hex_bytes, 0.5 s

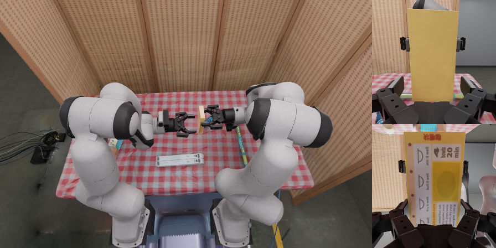R 78 836 589, -100 -1 -7, 7 0 -100, 69. L 41 890 588, 100 0 7, 7 0 -100, 85. Camera 1116, 0 84 55, 100 0 0

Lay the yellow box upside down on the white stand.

7FF7FA8057FB8067FEA6C8007FE800800800800000
